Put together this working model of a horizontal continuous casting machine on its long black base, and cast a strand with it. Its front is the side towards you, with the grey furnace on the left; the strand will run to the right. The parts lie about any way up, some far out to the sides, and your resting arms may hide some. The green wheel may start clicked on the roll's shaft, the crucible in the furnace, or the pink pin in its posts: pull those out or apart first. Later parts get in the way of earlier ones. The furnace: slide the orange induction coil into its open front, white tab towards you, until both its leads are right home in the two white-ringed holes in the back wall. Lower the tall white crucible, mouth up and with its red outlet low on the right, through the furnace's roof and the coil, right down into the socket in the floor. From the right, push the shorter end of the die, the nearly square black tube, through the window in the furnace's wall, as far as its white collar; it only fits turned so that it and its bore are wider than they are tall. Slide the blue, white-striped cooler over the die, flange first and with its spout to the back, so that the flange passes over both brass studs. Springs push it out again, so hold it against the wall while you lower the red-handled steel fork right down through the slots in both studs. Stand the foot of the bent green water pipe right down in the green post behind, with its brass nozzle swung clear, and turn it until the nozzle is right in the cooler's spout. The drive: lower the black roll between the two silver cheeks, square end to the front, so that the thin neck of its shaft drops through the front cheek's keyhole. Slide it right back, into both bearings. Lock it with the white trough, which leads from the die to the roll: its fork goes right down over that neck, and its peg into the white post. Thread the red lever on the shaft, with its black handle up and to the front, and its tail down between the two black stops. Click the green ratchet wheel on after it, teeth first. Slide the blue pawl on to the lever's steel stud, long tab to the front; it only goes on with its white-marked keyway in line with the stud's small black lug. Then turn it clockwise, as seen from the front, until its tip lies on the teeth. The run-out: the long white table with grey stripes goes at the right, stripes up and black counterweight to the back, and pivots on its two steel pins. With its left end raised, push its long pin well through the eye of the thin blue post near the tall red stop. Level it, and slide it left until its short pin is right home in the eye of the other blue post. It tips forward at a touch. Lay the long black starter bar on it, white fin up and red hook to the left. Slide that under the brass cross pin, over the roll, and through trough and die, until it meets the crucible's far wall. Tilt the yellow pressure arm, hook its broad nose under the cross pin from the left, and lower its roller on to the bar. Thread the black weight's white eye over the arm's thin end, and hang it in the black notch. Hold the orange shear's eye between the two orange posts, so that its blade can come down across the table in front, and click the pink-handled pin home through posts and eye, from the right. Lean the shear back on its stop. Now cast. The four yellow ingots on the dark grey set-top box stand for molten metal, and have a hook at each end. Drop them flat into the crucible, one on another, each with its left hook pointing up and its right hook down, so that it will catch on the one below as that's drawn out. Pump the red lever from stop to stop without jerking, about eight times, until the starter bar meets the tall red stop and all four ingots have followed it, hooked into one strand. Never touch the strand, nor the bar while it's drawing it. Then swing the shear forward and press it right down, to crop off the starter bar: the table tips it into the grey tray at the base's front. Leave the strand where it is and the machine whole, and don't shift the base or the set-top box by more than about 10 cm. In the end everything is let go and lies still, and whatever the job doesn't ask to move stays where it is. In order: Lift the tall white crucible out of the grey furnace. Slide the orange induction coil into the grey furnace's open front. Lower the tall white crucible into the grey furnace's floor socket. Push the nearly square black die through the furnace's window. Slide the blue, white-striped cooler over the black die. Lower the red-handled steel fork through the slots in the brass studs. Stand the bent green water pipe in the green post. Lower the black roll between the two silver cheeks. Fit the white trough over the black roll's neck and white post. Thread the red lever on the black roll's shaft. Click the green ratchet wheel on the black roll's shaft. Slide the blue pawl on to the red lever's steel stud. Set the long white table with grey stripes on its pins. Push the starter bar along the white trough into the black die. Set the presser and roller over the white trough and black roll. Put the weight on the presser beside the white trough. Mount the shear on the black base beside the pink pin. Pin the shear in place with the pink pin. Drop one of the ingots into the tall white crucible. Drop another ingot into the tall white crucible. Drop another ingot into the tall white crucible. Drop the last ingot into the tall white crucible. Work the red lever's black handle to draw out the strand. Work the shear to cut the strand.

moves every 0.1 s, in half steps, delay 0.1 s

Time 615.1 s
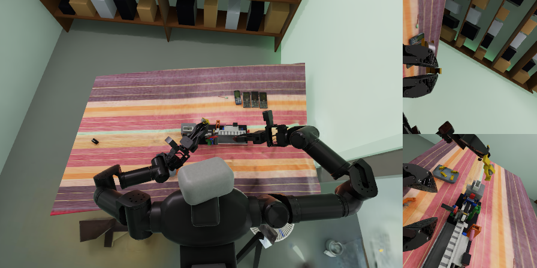C572 R540759327428567519568561542048e629683253 L503739342563491577563449441011e387728259

L503526510481494492490
L505520506486496491490
L502520506486494491490e514520492
L502526506484492492490
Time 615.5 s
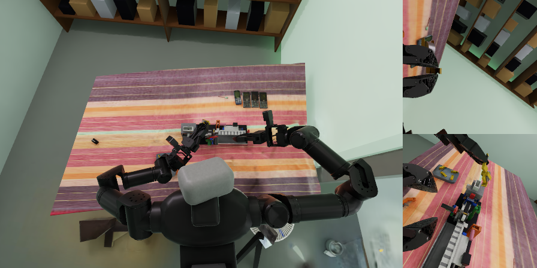C572 R540759327428567519568561541048e629683253 L503744344560496580562439451011e389731259

L503528508483494491490
L505524506484494492490
L502522506485494494490
L504522505486494491490
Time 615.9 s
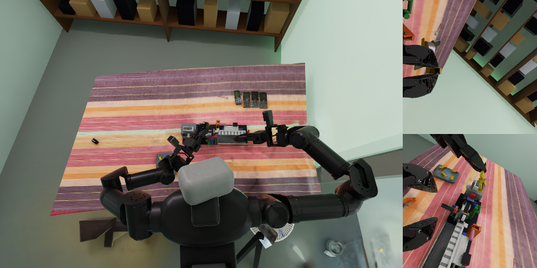C572 R540759327428567519568561541048e629683253 L503750346556503583561431462011e392734258

L502526506483494491490
L502528506483494491490
L502524509486494491490
L503526508484494492490
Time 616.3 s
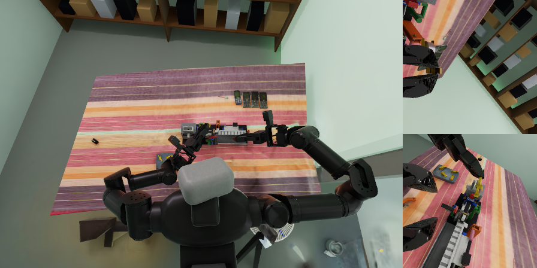C572 R540759327428567519568561541048e629683253 L503755347552510585558423473011e395737257

L502526506484492492490
L502522506484494492490e516518488
L504526505487496492490e515518486
L502522506490494493490
